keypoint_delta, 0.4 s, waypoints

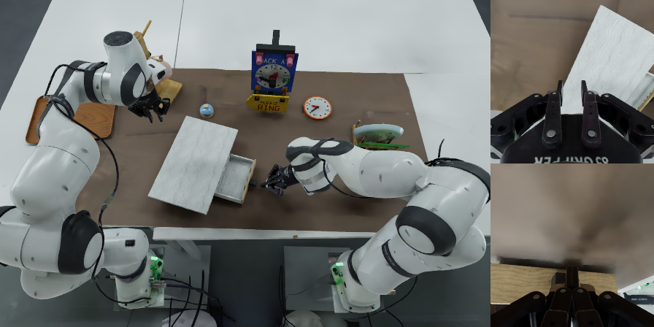R 69 1110 455, -71 70 0, 0 0 -100, 1. L -311 869 604, 0 100 0, 99 0 11, 28. Camera 1145, 0 90 44, 100 0 0

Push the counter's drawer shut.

R500501502501500495501500504 L500500500496500500504500501
